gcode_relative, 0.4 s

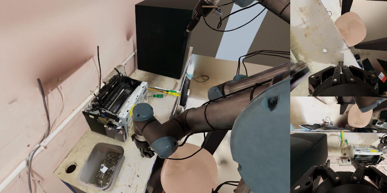R 365 -356 426, 46 0 -89, -1 100 0, 87. L 404 180 13, 0 0 -100, -87 49 0, 4. Camera 267 509 711, 27 -69 -67, -93 -36 0

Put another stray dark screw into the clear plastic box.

T2 G91 G1 X0.3 Y0.5 Z4.6 A0.0 B0.0 C0.0 S0.0
